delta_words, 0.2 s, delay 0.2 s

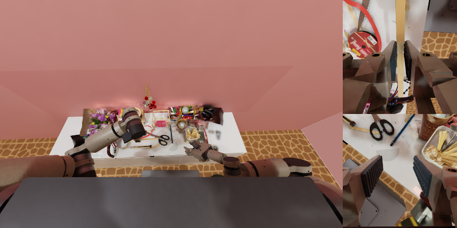R 109 714 214, -37 82 44, 76 0 65, 40. L -202 719 259, -10 99 -1, 7 0 -100, 8. Base. Head 0 58. Camera 878, 0 85 53, 100 0 0

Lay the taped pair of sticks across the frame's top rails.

R right 0 tipaway 0 open 1 L tipaway 0 close 5 B501481479
